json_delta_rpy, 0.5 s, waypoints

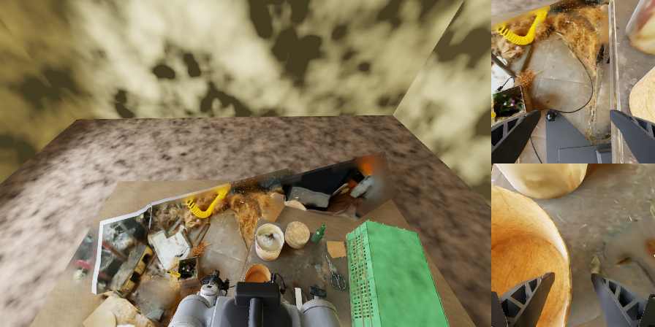R 232 -114 81, 38 -10 -92, -22 -97 1, 46. L 246 202 166, 54 -9 -83, -16 -99 0, 82. Camera -43 20 1444, 70 3 -71, 3 -100 -1

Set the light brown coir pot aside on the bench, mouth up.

{"right": {"position": {"x": 0.5, "y": 0.8, "z": -1.9}, "grip": 0.00}}
